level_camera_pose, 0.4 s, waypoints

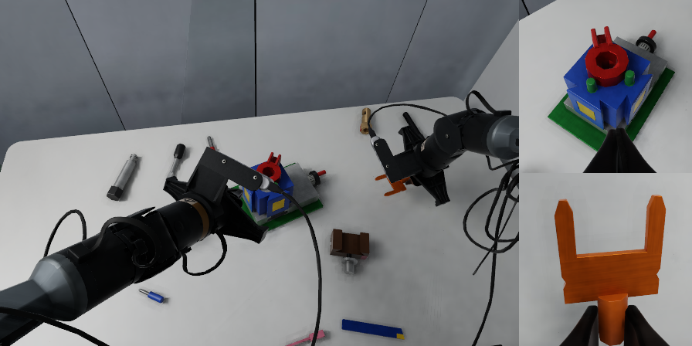R 316 639 416, 3 97 26, -31 -23 92, 15. L -37 499 288, 37 67 64, 86 2 -51, 0. Camera 710, 0 83 55, 100 0 0
R579660354503597526469477592015 L491625322537567564586502449000

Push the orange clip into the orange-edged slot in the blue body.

R554656361501598522465480591000 L498636332561552560569502427000
